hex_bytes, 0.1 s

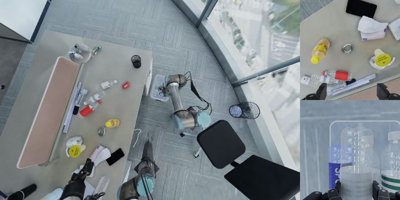R 207 1644 406, 0 100 0, -97 0 26, 55. L -343 564 -256, -35 88 32, -68 0 -74, 87. Camera 994, 0 99 15, 100 0 0

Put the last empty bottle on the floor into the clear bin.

800800800800800800D5D800800800800800800005
